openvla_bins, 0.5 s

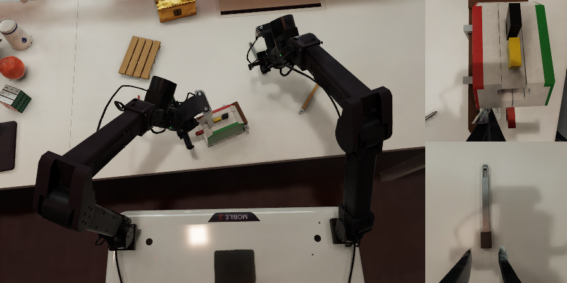R 176 -253 968, -14 -14 98, 94 -32 9, 25. L -49 -51 891, 54 8 84, 36 88 -31, 1. Camera 902, -1 -33 -95

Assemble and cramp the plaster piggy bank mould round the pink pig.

126 127 140 128 128 128 74 128 128 128 128 128 128 4
